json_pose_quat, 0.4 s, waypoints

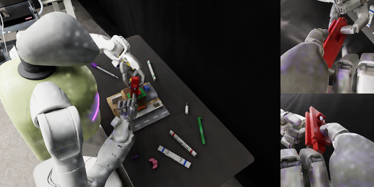R 339 -73 247, 30 34 89, -39 -81 44, 22, tips -40 -77 198, -37 -106 197, -20 -74 103, 1 -77 96, 20 -84 87. L 356 -41 267, -43 -70 -56, 89 -44 -13, 45, tips -49 66 202, -46 120 202, -20 74 102, 0 76 96, 18 82 86. Camera 68 -598 1023, 30 52 -80, 86 -50 0
{"right": {"position": [0.339, -0.073, 0.247], "rotation": [0.229, 0.108, 0.204, 0.946], "gripper": 0.022, "thumb": [-0.040, -0.077, 0.198], "index": [-0.037, -0.106, 0.197], "middle": [-0.020, -0.074, 0.103], "ring": [0.001, -0.077, 0.096], "little": [0.020, -0.084, 0.087]}, "left": {"position": [0.356, -0.041, 0.267], "rotation": [0.194, 0.734, 0.492, -0.425], "gripper": 0.045, "thumb": [-0.049, 0.066, 0.202], "index": [-0.046, 0.120, 0.202], "middle": [-0.020, 0.074, 0.102], "ring": [0.000, 0.076, 0.096], "little": [0.018, 0.082, 0.086]}}

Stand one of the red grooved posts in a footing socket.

{"right": {"gripper": 0.000}, "left": {"position": [0.372, -0.016, 0.304], "rotation": [0.194, 0.734, 0.491, -0.427], "gripper": 0.048}}
